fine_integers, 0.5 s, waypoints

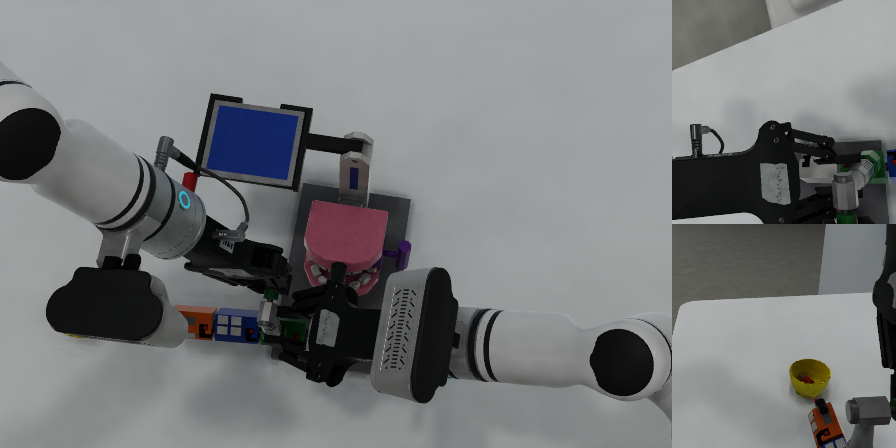R 308 69 119, 18 82 -54, 98 -18 6, 16. L 335 78 172, -4 -46 -89, 15 87 -46, 11. Camera 91 13 1029, 33 1 -94, 3 -100 0
30840,6910,11882,-17770,-15362,-10210,1567,33527,7815,17214,2506,30399,-7483,1120

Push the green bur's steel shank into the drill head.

31073,6822,11882,-17805,-15348,-10206,0,32808,7926,16984,2487,30480,-7490,0
